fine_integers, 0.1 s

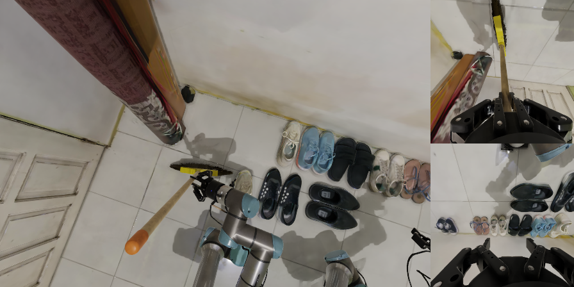R 373 -360 423, 49 -1 -87, -1 100 -2, 88. L 270 631 420, 5 79 -61, -99 -4 -12, 22. Camera 303 536 1481, 14 5 -99, 32 -95 0
37257,-35963,42292,-196,26296,-163,8756,26991,63096,42042,-17263,15689,7212,2202

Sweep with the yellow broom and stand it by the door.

37257,-35964,42294,-196,26296,-164,8760,24748,65773,44539,-17271,15769,7282,34
